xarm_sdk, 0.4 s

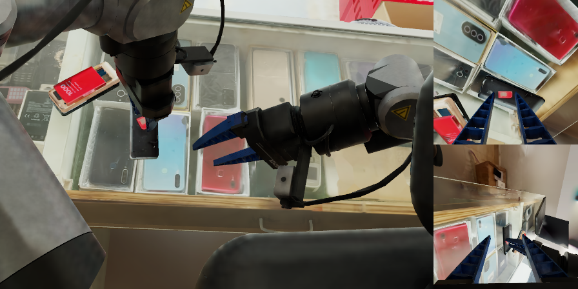R 320 100 73, 0 82 -57, 0 57 82, 59. L 417 203 18, -1 0 -100, -88 -47 0, 35. Camera -14 188 690, 49 -14 -86, -7 -99 12
right.set_servo_cartesian([320.5, 99.7, 73.1, 125.1, 0.1, 180.0])
right.set_gripper_position(496)
left.set_servo_cartesian([417.2, 203.0, 18.2, 179.7, 0.2, -62.1])
left.set_gripper_position(298)

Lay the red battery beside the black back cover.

right.set_servo_cartesian([320.5, 99.6, 73.0, 125.1, 0.1, 180.0])
right.set_gripper_position(498)
left.set_servo_cartesian([418.6, 203.1, 35.8, 179.8, 0.1, -62.1])
left.set_gripper_position(316)
